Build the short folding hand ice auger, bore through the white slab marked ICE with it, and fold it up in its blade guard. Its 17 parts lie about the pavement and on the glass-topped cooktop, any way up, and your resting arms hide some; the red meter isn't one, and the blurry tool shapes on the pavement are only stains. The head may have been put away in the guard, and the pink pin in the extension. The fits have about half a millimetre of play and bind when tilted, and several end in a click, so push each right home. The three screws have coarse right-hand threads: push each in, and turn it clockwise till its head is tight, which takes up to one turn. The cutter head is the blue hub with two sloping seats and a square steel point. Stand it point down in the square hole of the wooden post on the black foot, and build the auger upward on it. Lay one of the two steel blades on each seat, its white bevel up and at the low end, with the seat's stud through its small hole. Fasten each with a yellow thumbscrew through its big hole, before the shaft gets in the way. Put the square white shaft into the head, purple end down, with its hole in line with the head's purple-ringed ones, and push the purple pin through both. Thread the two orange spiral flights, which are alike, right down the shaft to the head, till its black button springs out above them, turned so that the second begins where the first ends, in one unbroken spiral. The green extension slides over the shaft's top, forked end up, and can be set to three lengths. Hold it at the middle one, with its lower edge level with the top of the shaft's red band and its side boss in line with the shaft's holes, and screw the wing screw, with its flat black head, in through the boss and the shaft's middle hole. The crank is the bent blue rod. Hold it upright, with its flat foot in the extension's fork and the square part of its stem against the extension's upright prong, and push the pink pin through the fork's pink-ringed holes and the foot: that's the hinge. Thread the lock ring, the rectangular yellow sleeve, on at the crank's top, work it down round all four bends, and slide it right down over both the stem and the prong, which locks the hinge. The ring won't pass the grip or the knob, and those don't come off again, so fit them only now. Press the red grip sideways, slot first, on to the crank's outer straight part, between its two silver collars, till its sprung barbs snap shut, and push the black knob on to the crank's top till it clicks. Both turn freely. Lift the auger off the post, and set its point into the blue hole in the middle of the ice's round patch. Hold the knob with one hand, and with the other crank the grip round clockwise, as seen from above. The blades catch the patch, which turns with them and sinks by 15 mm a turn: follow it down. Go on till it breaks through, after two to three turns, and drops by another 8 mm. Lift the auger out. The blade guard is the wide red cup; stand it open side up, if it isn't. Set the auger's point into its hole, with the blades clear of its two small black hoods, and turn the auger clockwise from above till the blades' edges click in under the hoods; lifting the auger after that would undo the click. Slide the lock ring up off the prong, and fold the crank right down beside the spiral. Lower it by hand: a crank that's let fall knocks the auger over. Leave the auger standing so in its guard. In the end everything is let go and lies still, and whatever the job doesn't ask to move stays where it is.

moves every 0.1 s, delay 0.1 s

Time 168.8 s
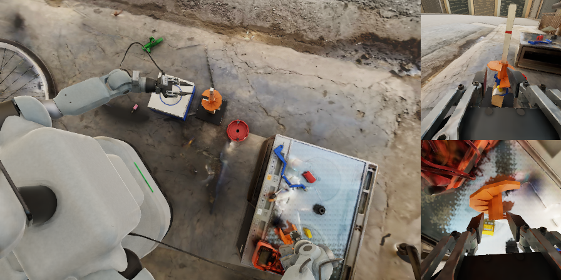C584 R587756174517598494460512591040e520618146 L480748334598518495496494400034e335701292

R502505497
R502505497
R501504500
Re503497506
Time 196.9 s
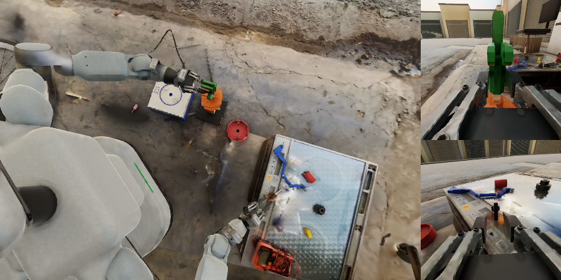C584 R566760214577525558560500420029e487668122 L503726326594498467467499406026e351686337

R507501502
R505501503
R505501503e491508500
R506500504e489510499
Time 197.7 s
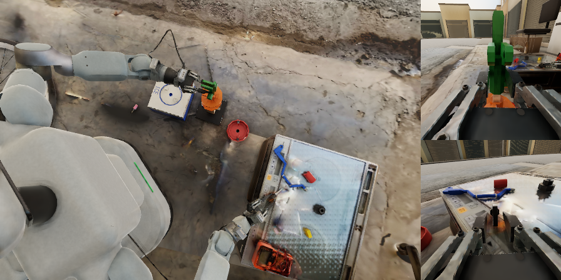C584 R570761217578525558560500420029e483673122 L503726326594498467467499406026e351686337

Re495503499
hold
hold
hold
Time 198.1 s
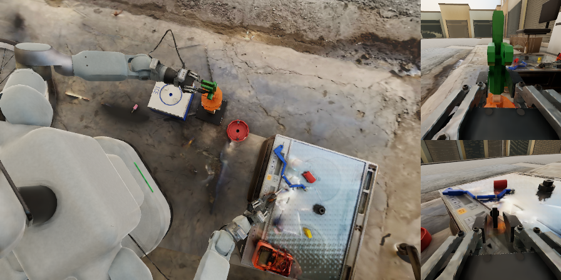C584 R571761217578524558560500420029e482674122 L503726326594498467467499406026e351686337

hold
R500500500500500500471
R500500500500500500471
R500500500500500500482
R500500500500500500493
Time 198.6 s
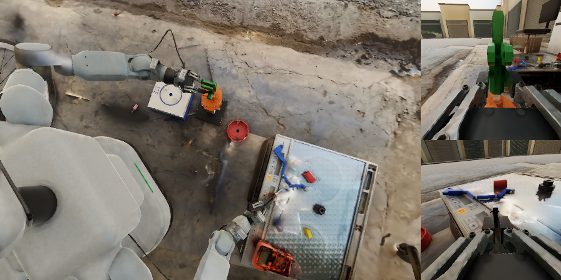C584 R571761217578524558560500420007e482673122 L503726326594498467467499406026e351686337

R500500500500500500493
R500500500500500500493
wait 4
R500485500
R500470500
R487470518496487496493
R471480536492474494493e502482492
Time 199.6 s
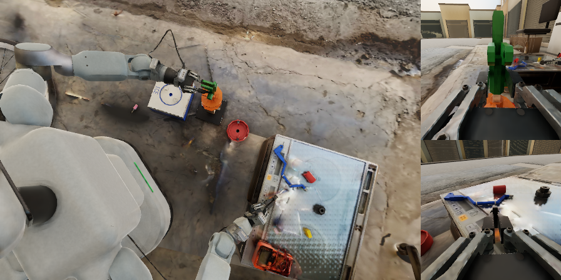C584 R570754218576524560563498422008e483668120 L503726326594498467467499406026e351686337

R466488537490471493493e501486494
R471485533491473492493
R472486532490473491493
R473486533490472490493
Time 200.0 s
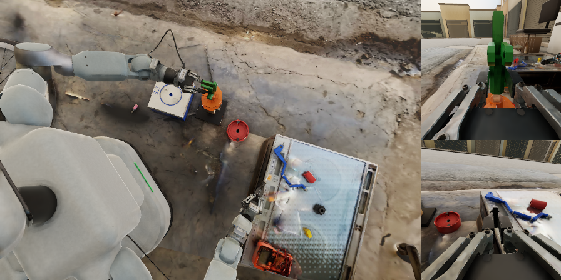C584 R555749234548528583588481455008e486662118 L503726326594498467467499406026e351686337

R473487533490472489493
R475486532489473488493e506499503
R475486532489474487493e505502504
R477483533491475485493
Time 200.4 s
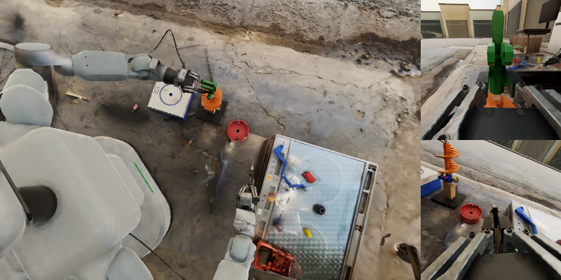C584 R541746247516538591593463499008e490660120 L503726326594498467467499406026e351686337

R476484533491475484493
R476485533490476484493
R475485533490476483493
R475484532491476482493
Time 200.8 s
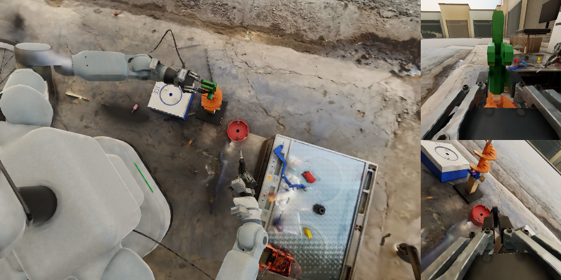C584 R530742258494552585575446539008e493663124 L503726326594498467467499406026e351686337

R476485531492478480493
R476486531492478479493
R474487530493479478493e511521522
R476486530494480477493e510521524
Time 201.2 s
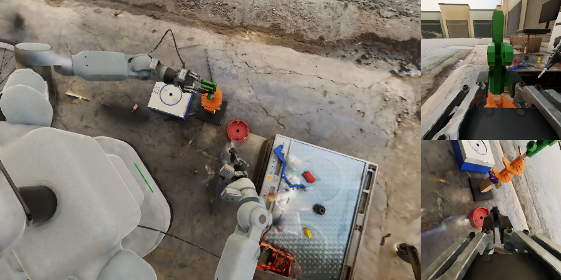C584 R520740269486568572539437567007e499669131 L503726326594498467467499406026e351686337

R475487528495481476493
R475487528496481475493
R473490525496482475493
R475490524498484474493
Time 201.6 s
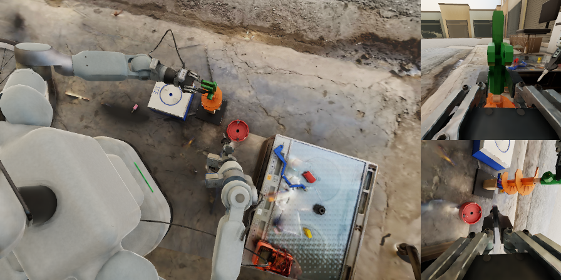C584 R512737278495578563495437578007e502676141 L503726326594498467467499406026e351686337

R475491522500485473493
R474493521501485473493
R474494519503486473493
R475495518504487472493e491517510
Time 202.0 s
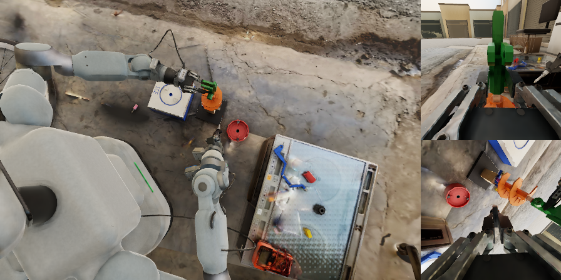C584 R506734287516575564455448573007e504682148 L503726326594498467467499406026e351686337

R474498515506488473493e487517504
R473501514507488474493
R476504510509489475493
R477504510511490476493
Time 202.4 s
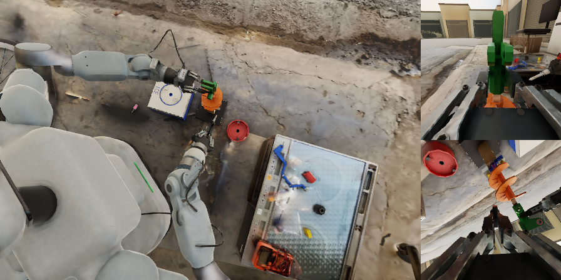C584 R500730294535556576425468558007e500687150 L503726326594498467467499406026e351686337

R481508506511491476493
R483509506513491476493
R487510504514491478493
R490512503514491479493
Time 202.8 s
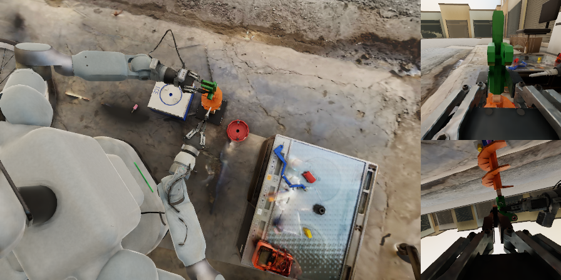C584 R494728299539523589410488542007e496690149 L503726326594498467467499406026e351686337

R498512510511494484493
R503512516507496490493
R503505512503498495493
R503504503
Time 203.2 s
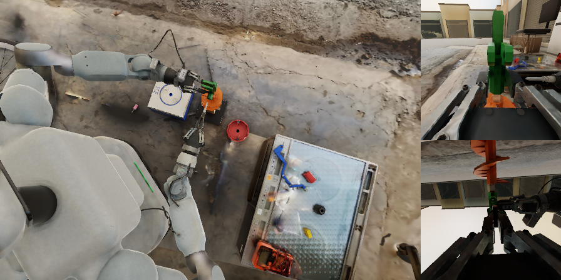C584 R493731303534501594406501534007e494694152 L503726326594498467467499406026e351686337

hold
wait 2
R501500504
R502500507499499500493
R502499507
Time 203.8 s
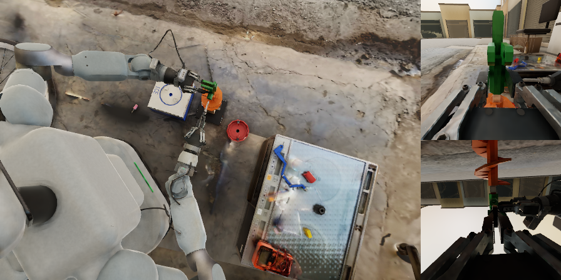C584 R493732305533501594406502533008e494694153 L503726326594498467467499406026e351686337

R503499506
R502500507
R503500507e507499508
R503499507e508498509
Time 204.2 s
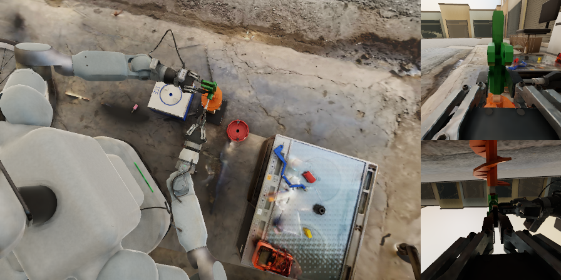C584 R494732307533502594406502533008e495695155 L503726326594498467467499406026e351686337

R502499507
R501500506
R502500506
R501500504
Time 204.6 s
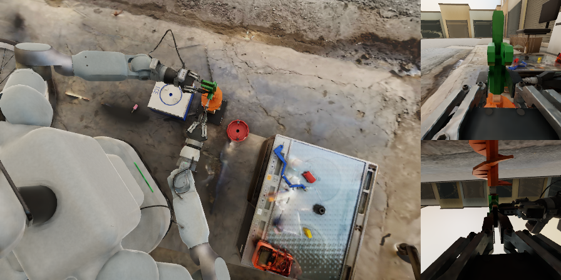C584 R495732310533502594406502533008e497695158 L503726326594498467467499406026e351686337

R502499504
R502499506
R502499505e506498507
R501499502e506497505
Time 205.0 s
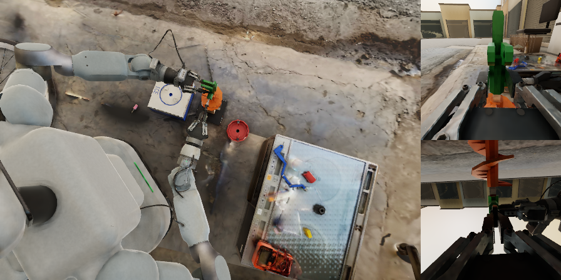C584 R495732311533502594406502533008e497695159 L503726326595498467467499405026e351686337

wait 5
R501498501
R501498502
R502498504
R502498505
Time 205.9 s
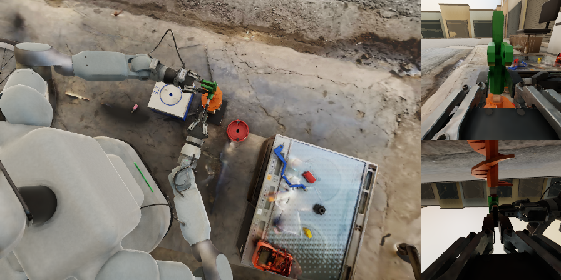C584 R496732312533502594406502533008e499695161 L503726326594498467467499405026e351686337

R502499506
R502499507 L499500499
R502499507e505499508
R501499506e506498508 L499501499
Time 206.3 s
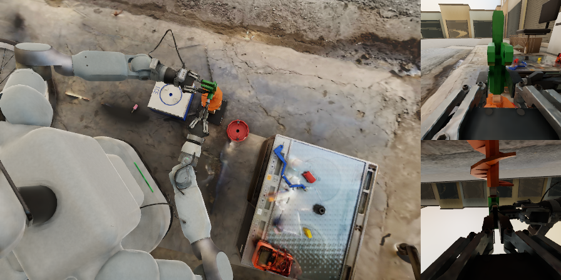C584 R496732314533502594406502533008e499695162 L503726326594497467467499406026e351686337

R501498506 L499501499
R502498506 L498501498
R502497506 L498501497
R502497506 L498501497e496503495
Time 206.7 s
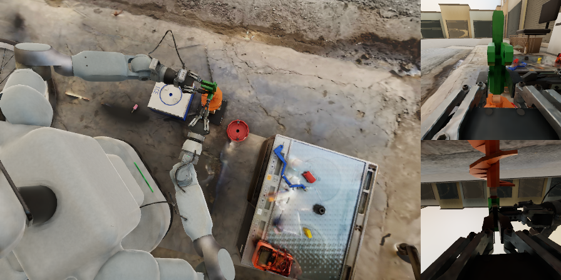C584 R497732316533502594406502533008e501695165 L503726325595497468468499405026e351686336

R502497505 L498501497e497503495
R502497503 L499501495
R502497502 L499501494
R502497502 L499501494
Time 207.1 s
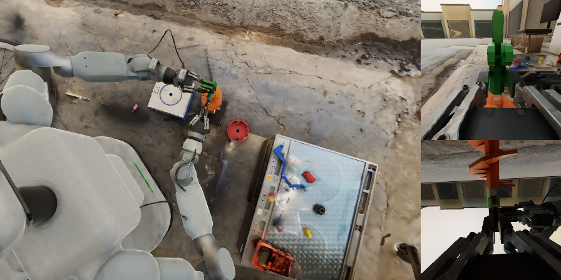C584 R497732317533502594406502533008e501695165 L502726326595498468468499405026e350686335

R502497502 L498501494
R502497502 L498501494
R502497502 L499501494
R502497502 L499501494
R502497502 L499501494
R502497502 L499501494
R502497502 L499501494
R502497502 L499501494
R502497502 L499501494
R501498501502500499493 L500501497
R501499501504500498493 L500501499
R500499501504500499493 L500501499
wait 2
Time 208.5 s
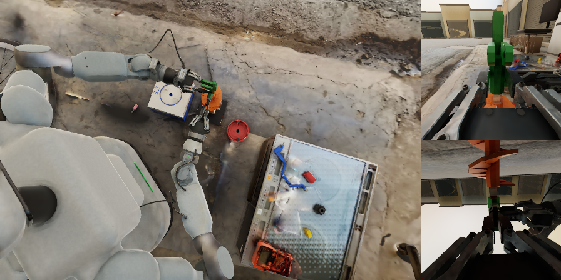C584 R497732317533499595405502533008e500696166 L502726326595498468468499405026e351687335

hold
R500498501
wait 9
R500498501504500510493
R500498501507500520493
R500498501508500523493
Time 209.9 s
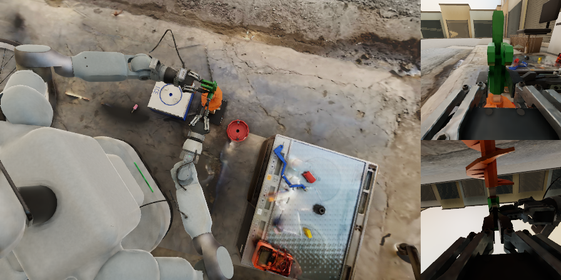C584 R497732317533499594406491533008e499696165 L503726326595498468468499405026e351687335

R500498501508500523493e482511492
R500498501509500523493e476514489
R501498501509501523493
R501498501508501523493
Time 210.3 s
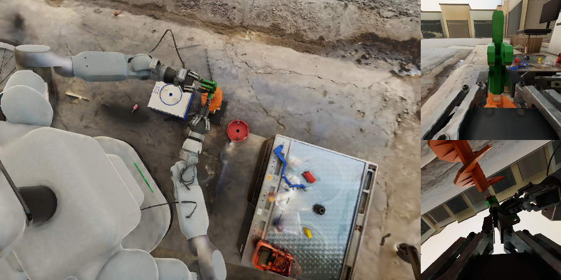C584 R497732317533499594416455529007e493700162 L503726326595498468468499405026e351687335

R500498501508500523493e474512491
R500498501509500523493e467515489
R501498500509501524493
R500498500508500523493
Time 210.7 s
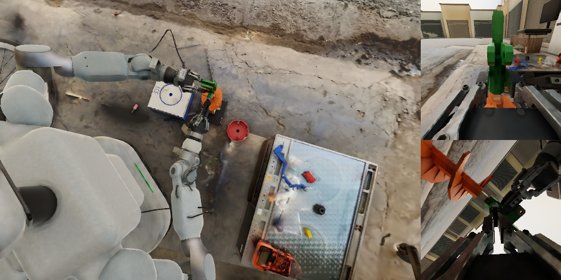C584 R497731317534500594437426522007e484704160 L503726327595498468468499405026e351687335

R500498501508500523493e471511494
R500498501509500523493e466513495
R500498500509501524493
R500498500509500523493
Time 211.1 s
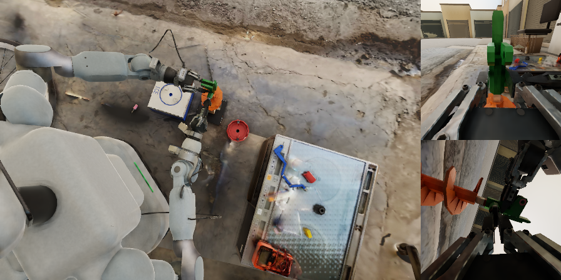C584 R496731317534500594466407513008e474708158 L503726327595498468468499405026e351687335

R500498500509500524493
R500498500508500523493
R500498500508500523493
R500498500509500523493e479505500
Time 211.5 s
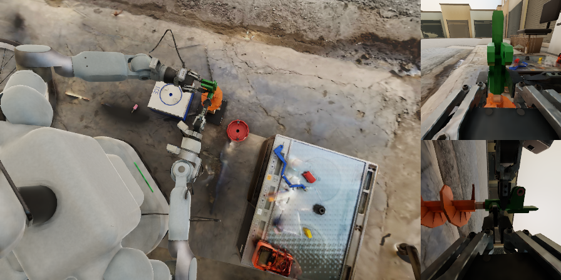C584 R497730317534501594501400501008e468710157 L503726327595498468468499405026e351687335

R500498500509500523493e479505500
R500498500509501524493
R500498500509500524493
R500498500509500523493
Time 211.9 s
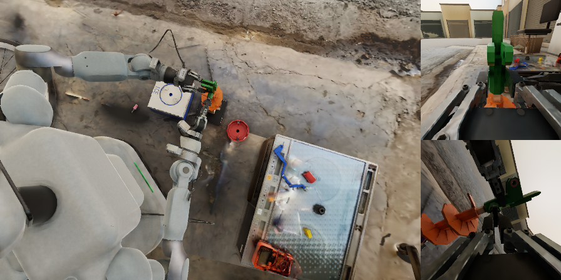C584 R497730317534502594536407489008e461712157 L503726327595498468468499405026e351687335

R500498500508500523493
R500498500505500513493
R500498500502500503493
hold
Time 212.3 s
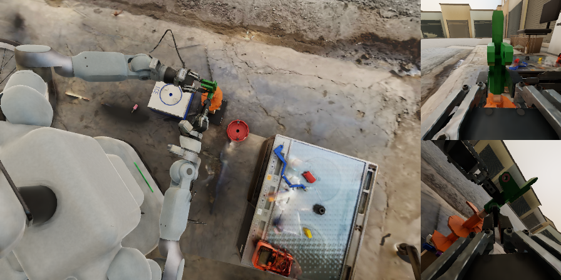C584 R497730317533502594557420482008e457712158 L503726326595498468468499405026e351687335

hold
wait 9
R500498500504500510493
R500498500507500520493
R500498500508500523493
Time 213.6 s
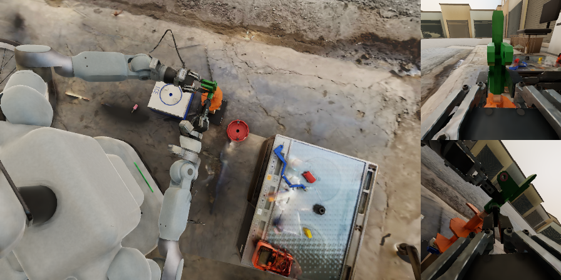C584 R497730317533503594565427479008e456713158 L503726326595498468468499405026e351687335

R500498500509501523493
R500498500509501523493
R500498500509500523493
R500498500509500523493
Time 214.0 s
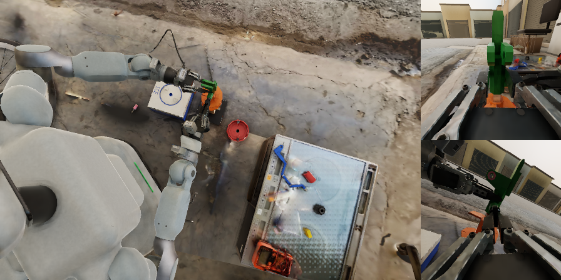C584 R497730317533503594586457472007e450713159 L503726326595498468468499405026e351687335

R500499500508500523493
R500499500508500523493
R500498500509501523493
R500499500509501523493
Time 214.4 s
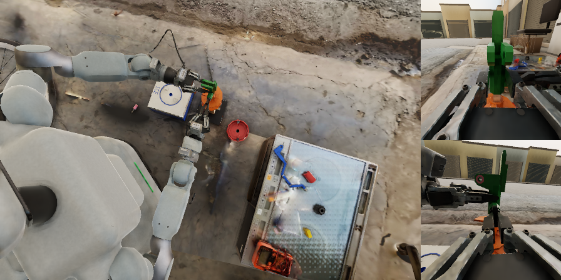C584 R498730317532503595595492469007e446714160 L503726326595498468468499405026e351687335

R500499500509500523493e498500501
R500499500508500523493e501500500
R499499500508500523493
R499499500508500523493
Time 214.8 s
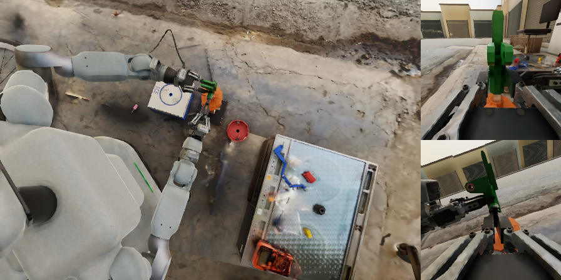C584 R498730317531503595590530469007e443714161 L503726326595498468468499405026e351687335

R500499501508501523493
R500499501508501523493e499500501
R499499500509500523493e503500499
R499499500508500522493
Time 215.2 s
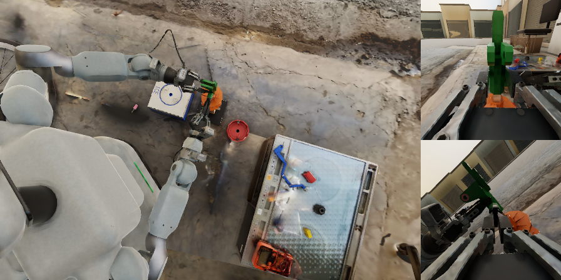C584 R498730317531503595573563474007e440715162 L503726326595497468468499405026e351687335

R499499501508500522493
R499499501509500523493
R499499501509500523493e502500500
R499499501508501523493e506500498
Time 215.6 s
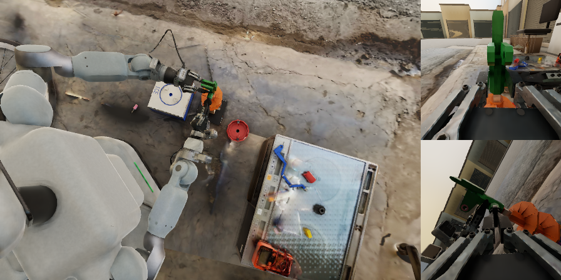C584 R499730317530502595547587483007e437715164 L503726326595497468468499405026e351687335

R499499501508500522493
R499499501508500523493
R499499501508500523493
R499499501508500523493e503500499
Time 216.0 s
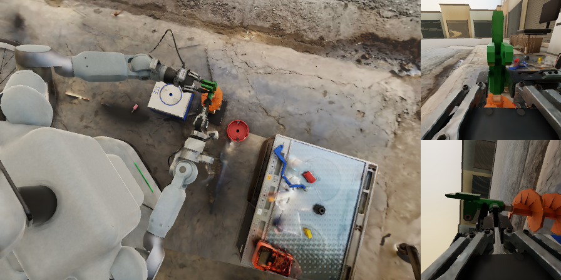C584 R499731318530501595515599494007e437715164 L503726326595498468468499405026e351687335

R499499501509500523493e508500497
R499499501508500522493
R499499501508500523493
R499499501508501524493e502500500
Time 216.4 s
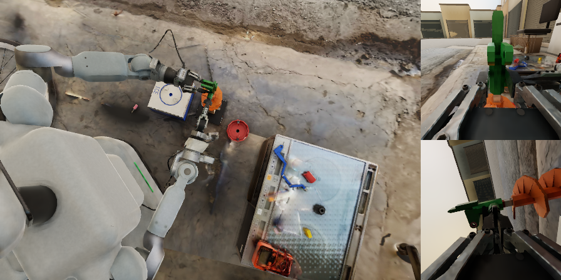C584 R499731318530501595480598506007e437715164 L503726326595498468468499405026e351687335

R499498501508501524493e507500497
R499498501508500522492
R499498501509500522491
R499498501506500514490e503500499
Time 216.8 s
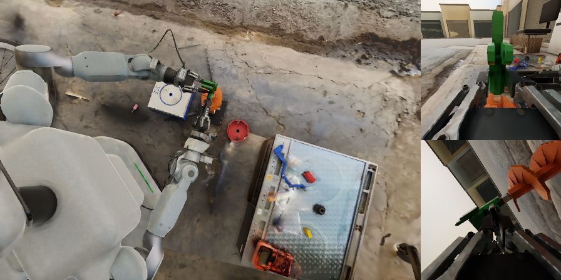C584 R498731318531500595448584516011e436715164 L503726326595498468468499405026e351687335

R499498501502500504488e508500497
R499498501500500500488
R499498501500500500488
R499498501
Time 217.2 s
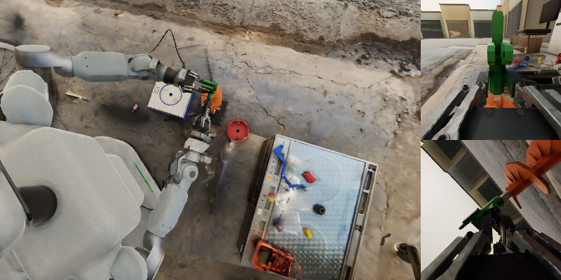C584 R498731318531500595442579519012e437715164 L503726326595497468468499405026e351687335

R499498501
R499498501
R499498501
R499498501
R499498501
R499498501
R499498501
R499498501
R499498501500500500514 L499501500500500501514
R498498501500500500510 L499501500500500501509
R498498501501499500507e512499495 L499500501500500501507
R497500501e512499495 L500500506
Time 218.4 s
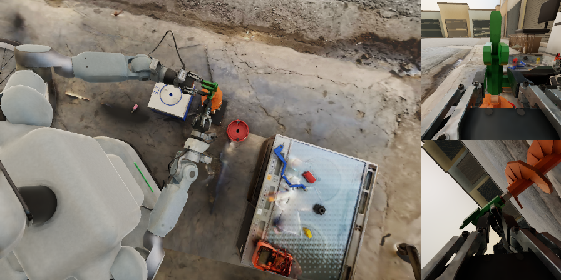C584 R499731318531500595442579519021e437715164 L502726325594498466466499406035e351687336

R498501501 L500500506
R498501501 L500500506
R498501500 L500500506
R498501500 L500500505
R498501500 L500500505
R498501500 L500500504
R497501500 L501499503
R498501500 L501499503
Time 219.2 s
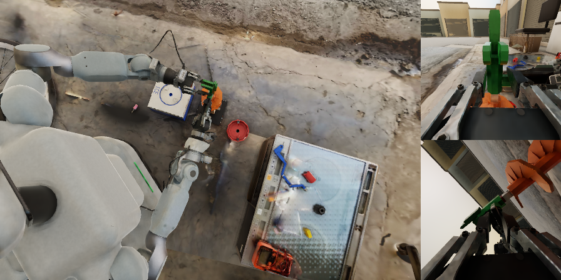C584 R498730318530499595442579519021e440715163 L502726325594499467467498406035e351686336

L501499503
L501499503
L501499503
L501499503
L501498503
L501498502
hold
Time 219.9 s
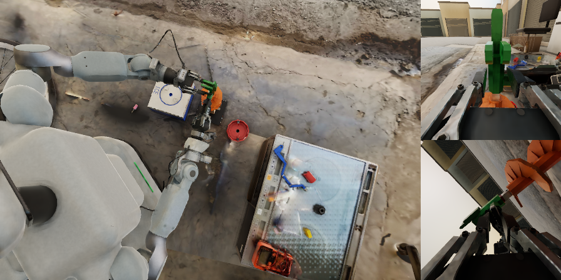C584 R498731318530499595442579519021e440715162 L502727326594499467467498406035e350686336

hold
R495501483499500500518 L484499507
R489500466499500500518 L467499512
R509507461494496490512 L461501514500493507500
R530511465488491480500 L465499511499485513500
